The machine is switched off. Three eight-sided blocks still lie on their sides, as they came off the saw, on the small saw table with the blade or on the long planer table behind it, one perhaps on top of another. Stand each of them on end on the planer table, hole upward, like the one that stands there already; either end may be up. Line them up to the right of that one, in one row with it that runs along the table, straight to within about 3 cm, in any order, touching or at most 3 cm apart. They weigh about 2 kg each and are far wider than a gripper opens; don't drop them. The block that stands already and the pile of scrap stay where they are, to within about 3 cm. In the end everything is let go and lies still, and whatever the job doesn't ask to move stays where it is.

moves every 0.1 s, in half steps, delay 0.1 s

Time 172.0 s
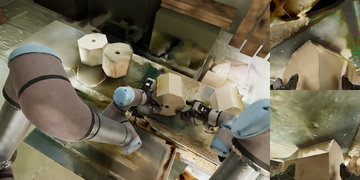C552 R577706389434548559432495427088 L549700393562565544450490586088

R495512510 L504510511
R496508508 L503508509
R496506506 L504504507
R493502504 L506502504
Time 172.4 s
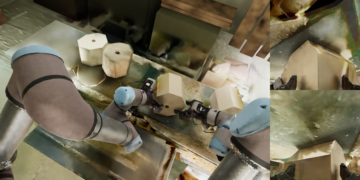C552 R576707390434548559432495427088 L549701394562565544450490586088

R492502503 L508502504
R492500503 L507500502
R492500501 L507502502
R494500500 L508502499
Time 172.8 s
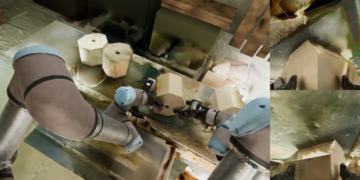C552 R575707391434548559432495427088 L550701394563564544450490586088

R494500500 L506502500
R494500500 L508500499
R493500498 L508500497
R491500499 L509500497
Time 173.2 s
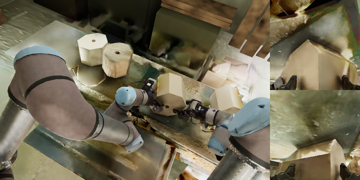C552 R575707391434548559432496427088 L550701394562564544449490586088

R491500499 L509500495
R493500498 L507500496
R493500498 L507502496
R491500499 L509500495
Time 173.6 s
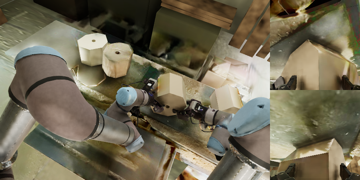C552 R574707391435548559431496427088 L551701394562564545449490586088

R491500499 L511500494
R491500499 L509500495
R491500499 L508500493
R491500499 L508500493
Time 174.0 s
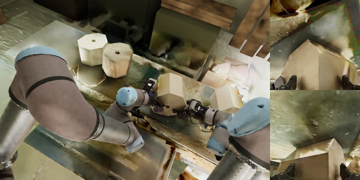C552 R574707391435548559431496428088 L551701394562564545449490585088

R491500499 L508500493
R491500499 L508500493
R491500499 L508500493
R491500499 L508500493
R491500499 L508500493
R491500499 L508500493
R491500499 L508500493
R491500499 L508500493
R491500499 L508500493
R491500499 L508500493
R489498499 L510500492
R489498499 L511500490
R487498500 L513500489
R485496501 L515500487
R485496501 L515498489
R485494501 L515494489
R485492501 L515492489
R486490503 L518490490
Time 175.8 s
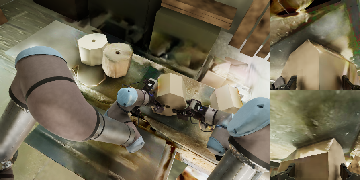C552 R574707391435548559431495428088 L551701394562565545448490585088

R486488503 L518486490
R486484503 L518484490
R485482501 L518482490
R485480501 L516478491
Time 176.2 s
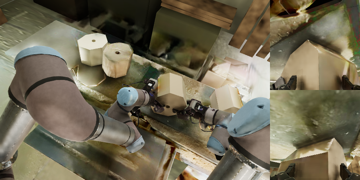C552 R574707391435549559431495428088 L551701394561565545448490585088

R485474501 L516474492
R484470503 L516472492
R484474503 L516476492
R484478501 L516478492
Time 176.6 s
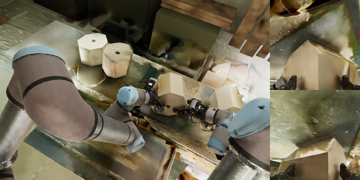C552 R575705391435549559431495428088 L551699394561565545449490585088

R484482501 L515482493
R484484501 L515484493
R484484501 L515484493
R482484502 L513486496
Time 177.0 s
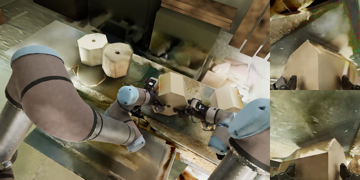C552 R575705391435549559431495428088 L552699393561565545449490585088

R482486502 L513486496
R482488502 L513488494
R482488502 L513488494
R482488502 L513488494
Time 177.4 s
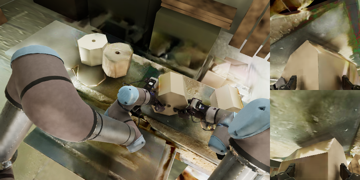C552 R575704391435549559431495428088 L552699393561565545449490585088

R482488502 L515488493
R480488503 L513488496
R482488502 L513488496
R481490500 L513488494
